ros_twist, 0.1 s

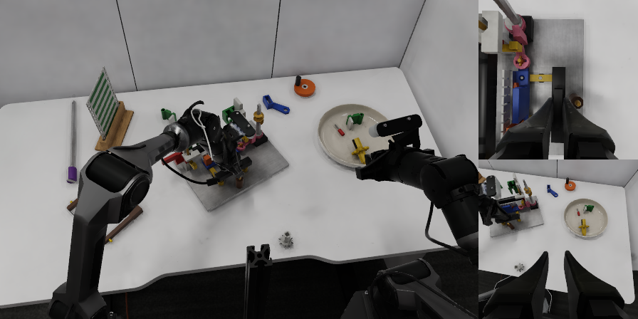R 196 -270 299, 68 15 -71, 20 -98 -2, 19. L 360 -11 74, 15 -31 -94, -89 -46 1, 10. Camera -291 43 1039, 57 -6 -82, -10 -99 0

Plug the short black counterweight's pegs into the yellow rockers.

right_twist: {linear: {x: 0.000, y: 0.000, z: 0.000}, angular: {x: 0.00, y: 0.00, z: 0.00}}
right_gripper: {position: 0.019}
left_twist: {linear: {x: -0.002, y: 0.004, z: -0.032}, angular: {x: 0.00, y: 0.00, z: 0.00}}
left_gripper: {position: 0.000}
